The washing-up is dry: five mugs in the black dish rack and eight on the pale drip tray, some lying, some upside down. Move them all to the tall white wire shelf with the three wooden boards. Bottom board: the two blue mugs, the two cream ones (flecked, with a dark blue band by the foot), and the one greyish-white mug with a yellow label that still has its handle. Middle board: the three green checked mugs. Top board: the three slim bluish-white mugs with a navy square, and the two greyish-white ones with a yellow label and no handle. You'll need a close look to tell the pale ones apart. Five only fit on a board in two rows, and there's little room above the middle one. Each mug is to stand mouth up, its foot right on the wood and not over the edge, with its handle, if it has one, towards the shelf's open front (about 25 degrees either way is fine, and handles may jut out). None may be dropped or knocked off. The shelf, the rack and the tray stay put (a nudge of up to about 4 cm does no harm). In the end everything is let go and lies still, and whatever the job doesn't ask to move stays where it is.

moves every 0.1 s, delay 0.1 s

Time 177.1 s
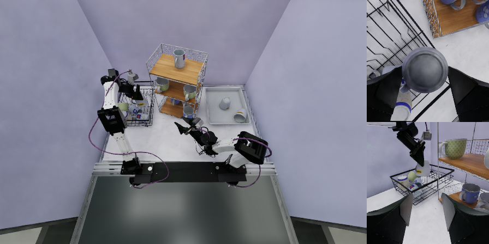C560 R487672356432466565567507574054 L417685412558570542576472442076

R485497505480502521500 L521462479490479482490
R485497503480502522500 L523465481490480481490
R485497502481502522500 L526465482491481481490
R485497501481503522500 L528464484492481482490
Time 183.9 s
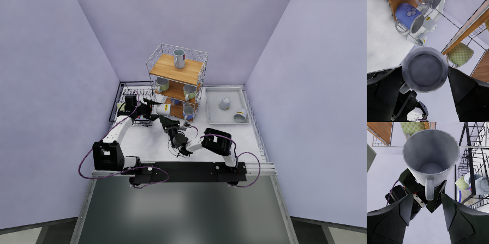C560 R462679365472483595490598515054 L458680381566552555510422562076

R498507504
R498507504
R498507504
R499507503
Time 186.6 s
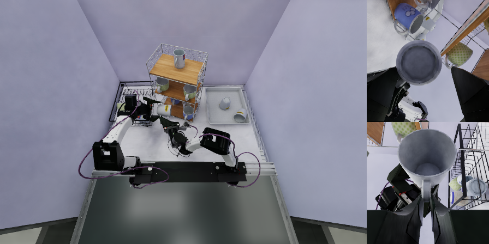C560 R462683367472486595496599513012 L458680381566551555510422562091

R500489498501499504490 L499502499
R501490499501499504490 L499502499
R499492500500500499490 L495501490498501501500
R496495501499500495490 L490499482497502502500
R493501503498501489490 L482492473497503504500
R491506505496502484490 L476486467498504505500
R490510507495503479490 L474488474501509511500
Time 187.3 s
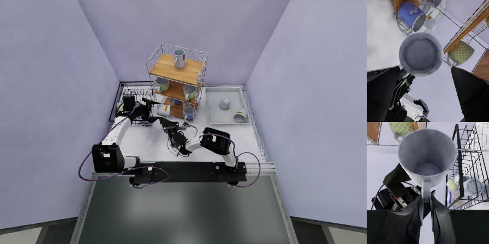C560 R461685367472489595501599512012 L455679378565553554511423563091

R491512507495504476490 L475492484503514516500
R492510508495504475490 L475503494503518521500
R494508508495504475490 L473516499501519523500
R496507508495505475490 L470524499498519523500
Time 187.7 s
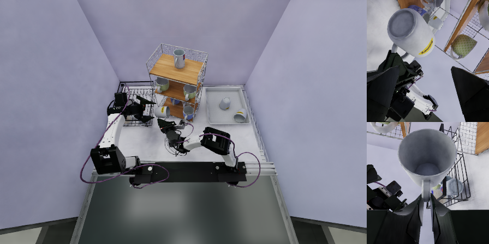C560 R456693369471502596527596506012 L447675376562560550529423556091

R498507507495505474490 L467525500498519524500
R500507507495506474490 L463523501499519525500
R502509508496507473490 L460522501499519525500
R504512508496507473490 L458522500498520525500
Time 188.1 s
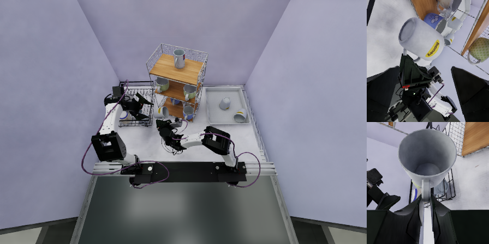C560 R453695370473512596546589502012 L439680379558570542549429550091

R505517508496507472490 L457522499497520525500
R507524509496508470490 L455521498497520525500
R508530509496508468490 L454521497496521524500
R510531508496508467490 L452519496495521524500
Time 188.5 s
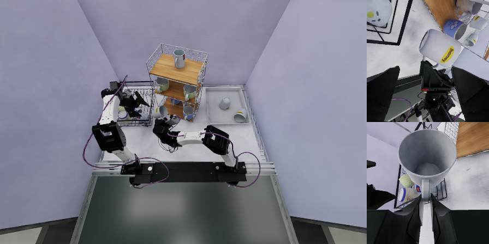C560 R450698372479522595566575497012 L427685383547581534573442537091

R512529508496508466490 L451519497494521524500
R514524508497508467490 L450518496493521523500
R516522509498508467490 L450517494493522522500
R519522509499508466490 L448515494492522522500
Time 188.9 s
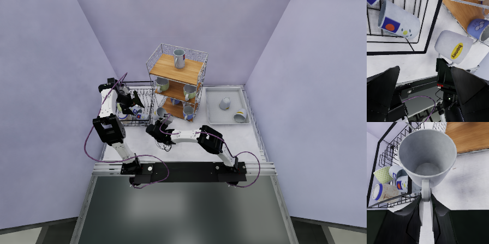C560 R448705373486532594583556493012 L415689387536590526588458522091

R520522509500508465490 L448515493491522522500
R522521510500508465490 L448514494490522521500
R524519510501508465490 L448514493490523520500
R526516512502507466490 L448514493489523519500
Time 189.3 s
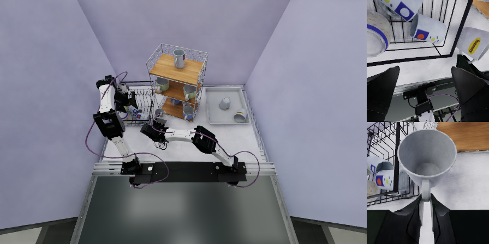C560 R447711374493539592593536491012 L403692389524595520596474508091

R527512512503507467490 L450514492488522518500
R528507511504507473490 L461510491489517514500
R526502511505507476490 L467511490489515512500
R526498511506506479490 L472510489489514510500
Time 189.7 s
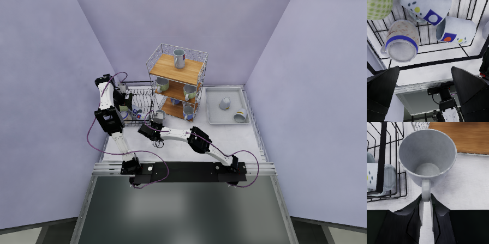C560 R448717376502543590598516491012 L391696392513598513599488491091

R523495512507506481490 L474509491489513510500
R522494511507506484490 L479508491490509507500
R520494511508506486490 L482508490490508506500
R520494510508506487490 L484507489490507505500
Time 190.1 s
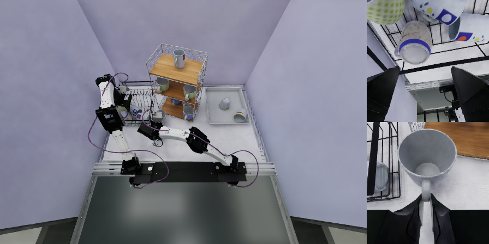C560 R449719377505544590599508491012 L386699393507599509598495482091

R519494510508506487490 L485507490491507505500
R518494511508506488490 L485508491491506505500
R518493510509506489490 L487509490490506504500
R519492509509506489490 L488509492490506504500
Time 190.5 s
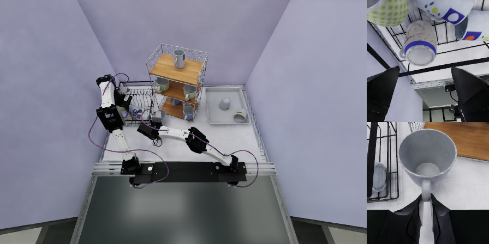C560 R449719378506544590599505491012 L384700394504600506597498477091

R519491508509506490490 L490508491491505504500
R518491507509506490490 L492505489491504503500
R518492507508506491490 L494502488492503502500
R517492507508506492490 L496502488493502502500
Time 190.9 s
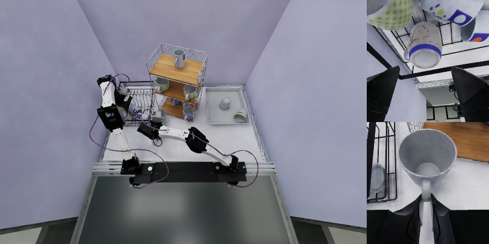C560 R450719378508543590599502490012 L382702395502600504596499474091

R514492506507505493490 L496502488493502502500
R510491506507504496490 L496502488493502501500
R507491505506503498490 L497502489493502501500
R504493503504502499490 L498502491495501500500
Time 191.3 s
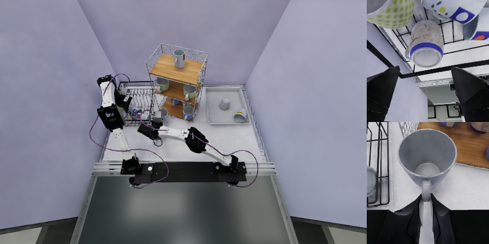C560 R453719379513539591599497487012 L381702394501600502596500473091

R502496502 L499501495497500500500
R500498501 L499499498
R500499500
hold
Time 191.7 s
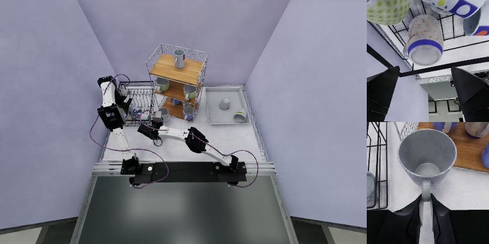C560 R453718380515536592599496486012 L381703392501600498596498472091

hold
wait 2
R499499509 L498506502502500501500
R499499519499500502490 L497512504503500502500
R501498533 L498519501502499502500
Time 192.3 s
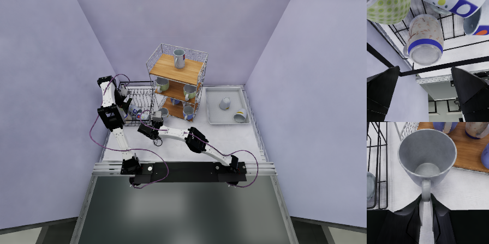C560 R454717381515536592599496486012 L381703392501600498596498472091

R502499543498500503490 L498518500504499503500
R498500536498499504490 L499508501506499504500
R494504534497497504490 L499502502507499504500
R490508527496495503490 L499497505508499504500
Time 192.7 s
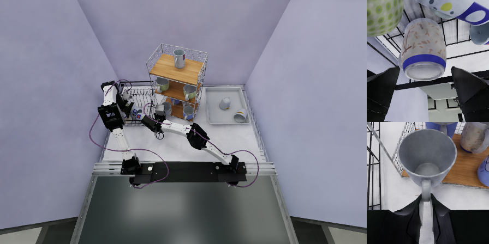C560 R459714396521533592598496479012 L381713390501600494596497472091

R485511520496494503490 L500496504508499504500
R485513518496494504490 L501501503506499503500
R487513516496494504490 L502502502505499502500
R487513515496495505490 L502501503505499502500
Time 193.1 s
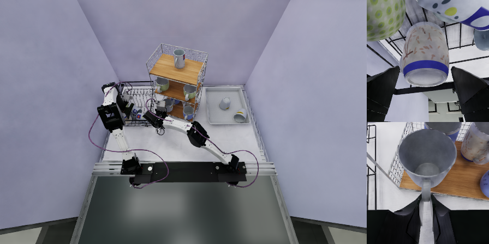C560 R460716402520534592598495480012 L380716390500600496596499472091

R486510510497495505490 L502497503505499502500
R486512507497495505490 L503498502504499502500
R486513502497495504490 L503498502504499502500
R487515500496495504490 L503500501504499501500
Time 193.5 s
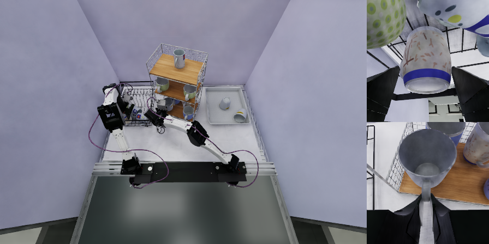C560 R460717405520533592598495480012 L380718391499600497596500472091

R487517498496495504490 L504499500504499501500
R488517498496495504490 L504499500504499501500
R488516498496495504490 L504498500503499501500
R489517498495495503490 L504497500503499501500
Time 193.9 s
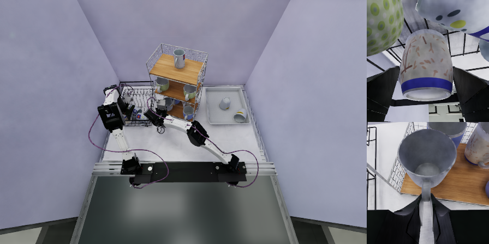C560 R459717405520533592598496480012 L380721390499600497596500472091

R489516497495495503490 L503494501503499501500
R489515497495495503490 L504494500503499501500
R490514498496496503490 L504494500503499501500
R492512498497497502490 L504494500503499501500
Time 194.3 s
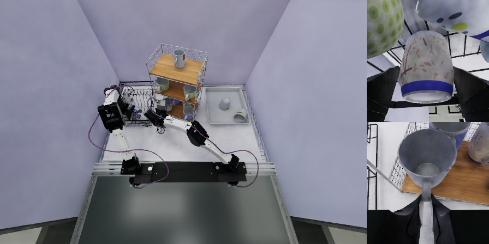C560 R458719405518535592598497482012 L380722390499600497596500472091

R495508498498498501490 L504493499503499501500
R497503499 L504492500503499501500
L504492500503499501460
L503492502503499501460
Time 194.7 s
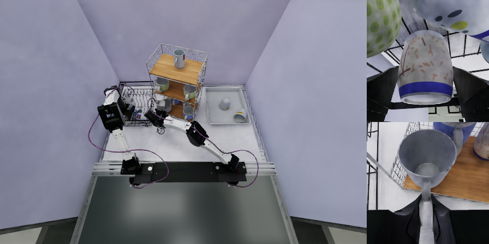C560 R457721405516537592599498484012 L380721390499600498596500473081

L502495502502500501460
L502496501501500501460
L501495501501500500460
L500495500501500500460
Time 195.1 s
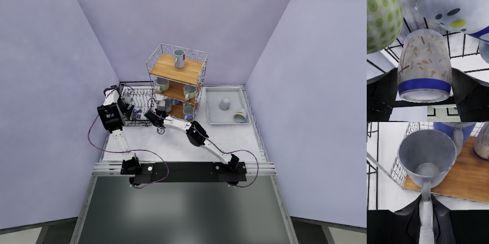C560 R457721405516537592599498484012 L381721390499600499596501474080

L500496500
L500498500
hold
hold
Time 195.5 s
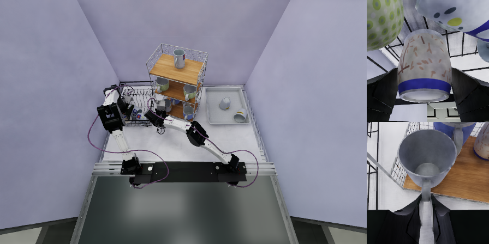C560 R457721405516537592599498484012 L381720390498600500596502473080

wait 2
R499500500500500500514
R499500500500500500514
R499500500500500500513
R501502500
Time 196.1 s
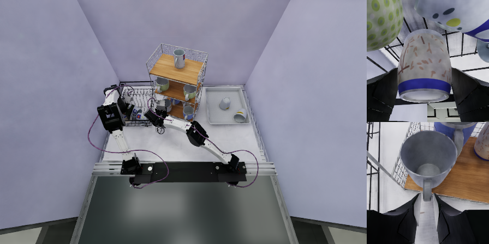C560 R456720405515536592599499484025 L381720390498600500596502473080

R502504499
R502504499
R502504499
R502501491 L501488498499500500490
R501498483 L501476496498500500490
R499494474499499498500 L501464496
R496486466500497497500 L501457497498500500490
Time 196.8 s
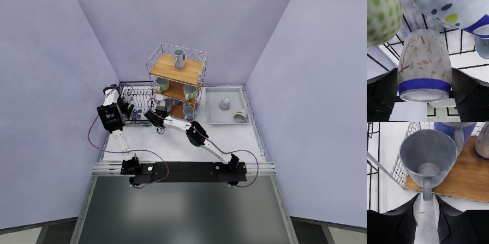C560 R457722404516537591599498484025 L381717390499600500596501473080

R495475463502494496500 L502456495
R497462465504491496500 L502457493497500499490
R501449469507490498500 L502464493496499499490
R501440474509489499500 L501470493496499498490
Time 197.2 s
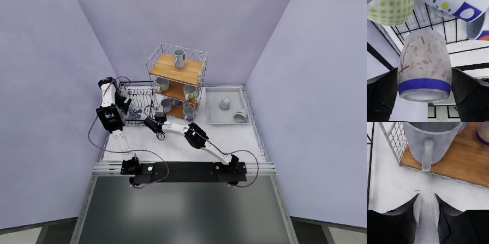C560 R457727393513540591599488491025 L381702392497600504596504473080

R502439474509487500500 L511477500500493498490
R503443471509486499500 L521484506504488498490
R501455477508489499500 L519496506503488498490
R500459478507489499500 L526491505505487498490
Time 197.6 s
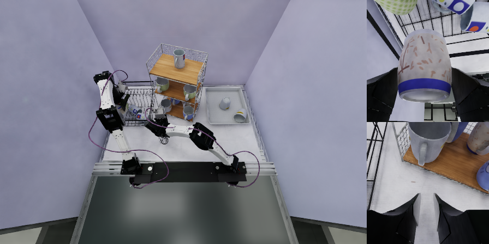C560 R460716383502535593598483504025 L384692392496600507598505480080

R501461479507489500500 L532482503507486498490
R508465476506489498500 L536476501509485498490
R508461472506487498530 L539473495509483497490
R505456470507486500530 L541476490507482496490
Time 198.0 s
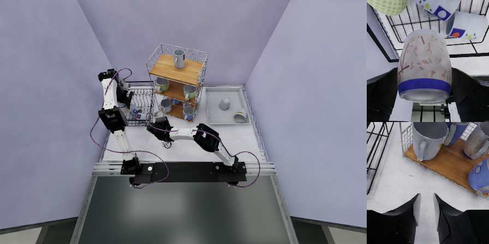C560 R462713379497533594597477511028 L392688393496599510599505488080

R505457469507485500522 L540481489505482495490
R507459468507485499500 L540488486502481494490
R509462468507484499500 L540493481500480492490
R510465470507485498500 L539496478498481492490
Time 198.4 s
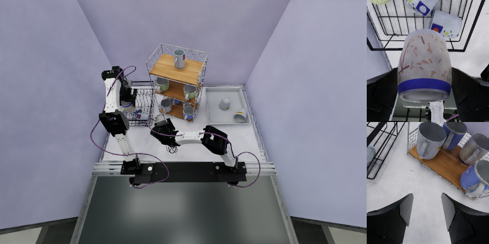C560 R465706369484529594593471524054 L406681388497599515600503504080

R512465468507483498500 L539497475496480491490
R512464466508482498500 L540497475495479490490
R511468470507484499500 L533500478495482491490
R512467468508483499500 L534503476493481490490
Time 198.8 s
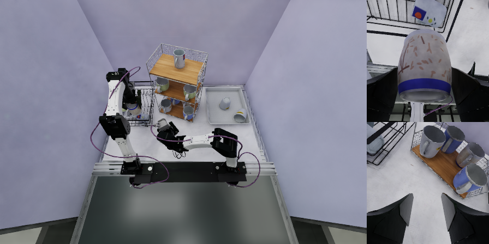C560 R470701361474526593587465535054 L416679381500599512598497518080

R513468466509481499500 L536504475492480489490
R512475472507485499500 L530505481493483490490
R513473470508483499500 L532504480492482489490
R512472470509482499500 L535505481491481488490
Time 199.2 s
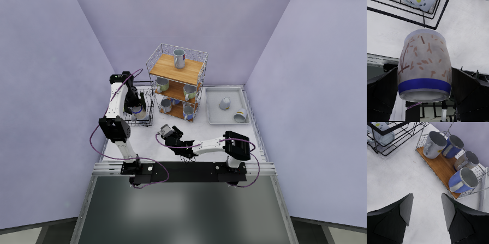C560 R474696352461523589579459545054 L424680374506600507594492533080

R519476465510479497500 L539506478489478487490
R519474462511477497500 L541506477488477486490
R514473467511478499500 L541505479488477485490
R511476471510479500500 L540504480488476484490
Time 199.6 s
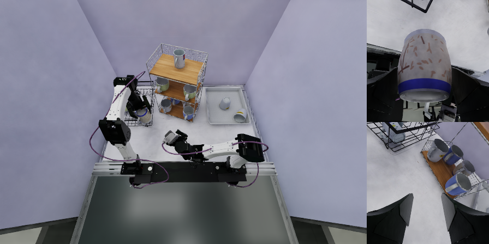C560 R480691343447519583568451555054 L434681368514599500586488549080

R506482478509482499500 L538504483487476484490
R504487482508484499500 L538504485487476483490
R501490487507487500500 L537504487487477483490
R501493490506489501500 L537504488487477482490
